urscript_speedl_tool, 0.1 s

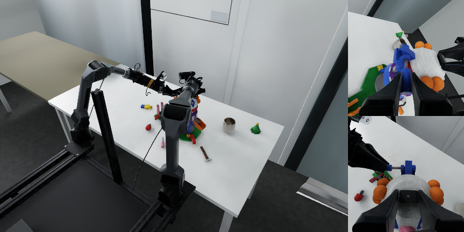R 74 693 1026, -5 72 69, 100 0 8, 30. L 0 744 1104, 90 35 -28, 6 -72 -69, 15. Camera 948, 0 63 77, 100 -1 0

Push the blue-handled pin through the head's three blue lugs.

speedl(in_tool([0.000, 0.000, 0.000, 0.00, 0.00, 0.00]), a=5) # right
rq_move(213) # right
speedl(in_tool([0.016, 0.001, 0.024, 0.00, 0.00, 0.00]), a=5) # left
rq_move(255) # left
